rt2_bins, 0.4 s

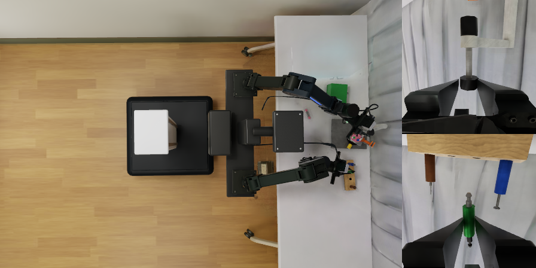R 522 -189 110, 97 -25 -7, 24 96 -10, 17. L 545 6 284, 81 -56 -18, 57 82 0, 30. Camera -266 -50 1983, 2 2 -100, 100 1 2

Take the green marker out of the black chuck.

0 142 107 115 142 124 101 248 128 128 128 128 128 128 206
